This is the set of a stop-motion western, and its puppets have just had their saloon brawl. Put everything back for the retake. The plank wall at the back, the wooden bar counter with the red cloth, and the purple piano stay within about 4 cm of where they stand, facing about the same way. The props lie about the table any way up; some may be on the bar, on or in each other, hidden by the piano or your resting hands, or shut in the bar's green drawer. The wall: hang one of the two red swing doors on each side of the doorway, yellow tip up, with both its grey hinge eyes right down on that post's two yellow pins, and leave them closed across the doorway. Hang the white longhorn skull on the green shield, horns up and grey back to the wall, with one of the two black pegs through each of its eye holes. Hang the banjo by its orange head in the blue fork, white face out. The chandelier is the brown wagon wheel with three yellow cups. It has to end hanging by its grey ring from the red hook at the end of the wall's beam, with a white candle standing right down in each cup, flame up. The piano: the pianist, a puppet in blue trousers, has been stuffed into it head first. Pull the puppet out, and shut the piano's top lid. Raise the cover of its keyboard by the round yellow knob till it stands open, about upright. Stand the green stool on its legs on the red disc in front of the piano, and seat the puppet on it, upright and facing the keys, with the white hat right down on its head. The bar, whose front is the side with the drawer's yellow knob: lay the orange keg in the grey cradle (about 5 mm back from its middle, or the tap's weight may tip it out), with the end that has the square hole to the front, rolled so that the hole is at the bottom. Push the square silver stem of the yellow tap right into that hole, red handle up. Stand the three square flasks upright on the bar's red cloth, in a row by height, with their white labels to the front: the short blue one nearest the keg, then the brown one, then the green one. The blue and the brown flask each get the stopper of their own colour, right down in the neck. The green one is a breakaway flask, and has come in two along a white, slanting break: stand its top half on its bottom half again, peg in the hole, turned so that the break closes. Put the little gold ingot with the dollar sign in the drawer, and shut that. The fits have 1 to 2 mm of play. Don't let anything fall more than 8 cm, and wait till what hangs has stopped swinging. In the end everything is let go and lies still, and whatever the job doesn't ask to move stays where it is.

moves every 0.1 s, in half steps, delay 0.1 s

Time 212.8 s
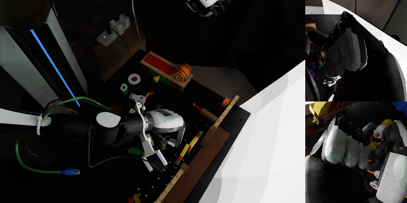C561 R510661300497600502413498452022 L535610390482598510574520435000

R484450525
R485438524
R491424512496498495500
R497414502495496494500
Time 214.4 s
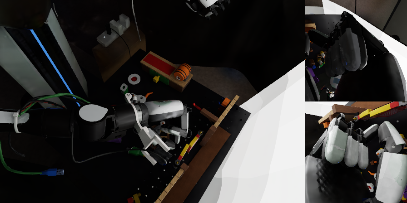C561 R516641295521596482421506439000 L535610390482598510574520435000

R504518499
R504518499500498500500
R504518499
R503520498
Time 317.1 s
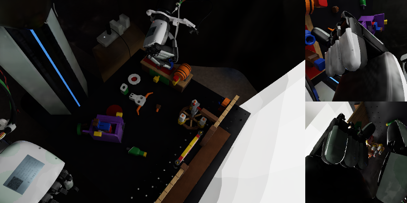C561 R452616269525591534418500558023 L517647370528594480439501420013

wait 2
L500508500
L500514500500500497491
L500516500
L497516500
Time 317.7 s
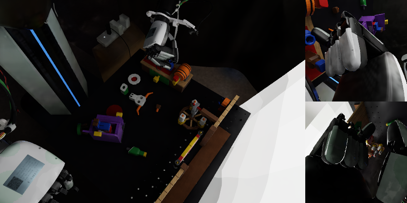C561 R452616269525591534418500558023 L517648369529593479439501421013

L497514500
L498512501
L498508501
L498506501
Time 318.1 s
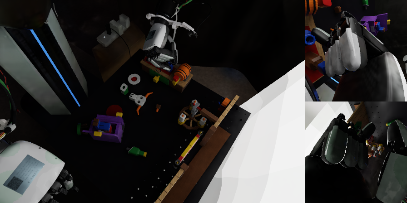C561 R452616269525591534418500558023 L517650369529594480439502420013

hold
hold
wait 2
L500500500500500500518
L500500500500500500518
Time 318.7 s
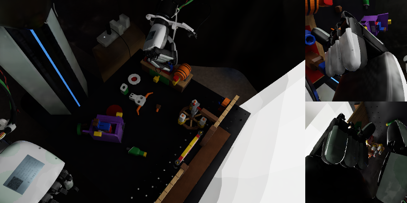C561 R452616269525591534418500558023 L517651369529594480439502420014

L500500500500500500514
L500500500500500500508
L500500500500500500506
L500500500500500500505
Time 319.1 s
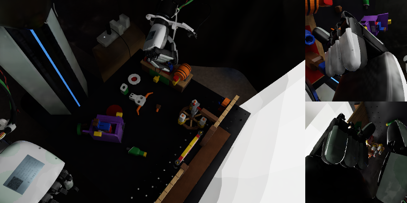C561 R452616269525591534418500558023 L517651369529594480439502420021

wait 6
L498480501
L496462505
L495442506502498503500
L494434509505496506500
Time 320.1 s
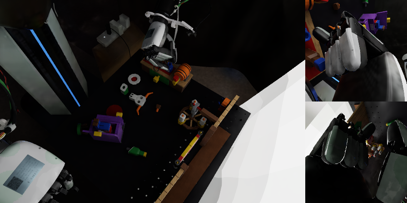C561 R452616269525591534418500558023 L515648370526595482439502421021

L499438506506498511500
L499450506508500517500
L497458502510500520505
L494462499511500522505
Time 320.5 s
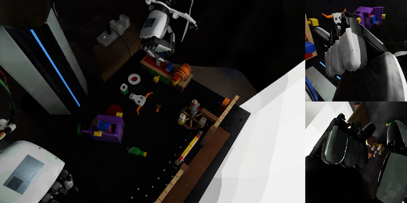C561 R452616269525591534418500558023 L512641374514599493439503421021

L493466498512502523505
L490470497515504524505
L492482496513504520505
L491490494509504518505
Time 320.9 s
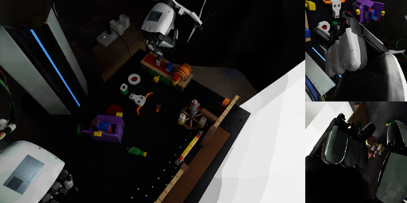C561 R452616269525591534418500558023 L510636376497600506438503421023

L489498498512502519500
L493500500508502511500
L499500496
hold
